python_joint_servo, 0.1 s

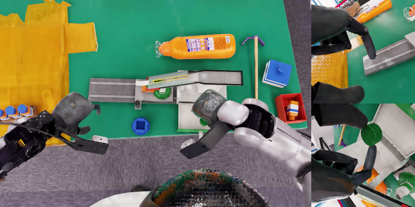R joints -34 -27 50 -118 31 72 28, 301 -145 151, 0 -17 -98, 71 70 -12, 28, tips 26 125 113, 34 127 152, 23 95 76, -2 102 77, -25 106 74. L joints -20 50 -45 -115 -32 -28 9, 309 205 133, 0 -16 -99, -85 52 -9, 46, tips 48 -119 121, 49 -137 149, 20 -97 66, 0 -104 68, -17 -108 66. Camera 145 9 985, 24 0 -97, -1 -100 0
right.servo_j([-0.597, -0.467, 0.872, -2.067, 0.535, 1.253, 0.485])
right.gripper.move(0.028)
right.move_thumb(0.026, 0.125, 0.113)
right.move_index(0.034, 0.127, 0.152)
right.move_middle(0.023, 0.095, 0.076)
right.move_ring(-0.002, 0.102, 0.077)
right.move_little(-0.025, 0.106, 0.074)
left.servo_j([-0.354, 0.875, -0.793, -2.015, -0.564, -0.482, 0.155])
left.gripper.move(0.046)
left.move_thumb(0.048, -0.119, 0.121)
left.move_index(0.049, -0.137, 0.149)
left.move_middle(0.020, -0.097, 0.066)
left.move_ring(0.000, -0.104, 0.068)
left.move_little(-0.017, -0.108, 0.066)

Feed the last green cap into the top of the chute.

right.servo_j([-0.833, -0.436, 0.920, -1.891, 0.545, 1.236, 0.304])
right.gripper.move(0.024)
left.gripper.move(0.050)
left.move_index(0.048, -0.137, 0.149)
